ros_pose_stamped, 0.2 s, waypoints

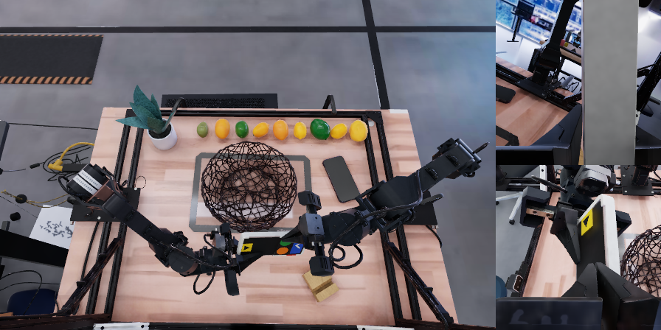R -175 -74 330, -10 78 -62, 99 9 -5, 0. L -191 -11 239, 18 -98 1, -90 -16 41, 13. Camera -308 14 1038, 41 1 -91, 1 -100 0
right_pose: {position: {x: -0.1750, y: -0.0741, z: 0.3301}, orientation: {x: -0.614, y: -0.659, z: -0.277, w: 0.335}}
right_gripper: {position: 0.0000}
left_pose: {position: {x: -0.1914, y: -0.0105, z: 0.2391}, orientation: {x: 0.625, y: -0.327, z: 0.436, w: 0.559}}
left_gripper: {position: 0.0129}

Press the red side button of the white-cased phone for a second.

right_pose: {position: {x: -0.1822, y: -0.0787, z: 0.3234}, orientation: {x: -0.606, y: -0.661, z: -0.341, w: 0.282}}
left_pose: {position: {x: -0.1876, y: -0.0080, z: 0.2413}, orientation: {x: 0.652, y: -0.259, z: 0.404, w: 0.587}}
left_gripper: {position: 0.0000}
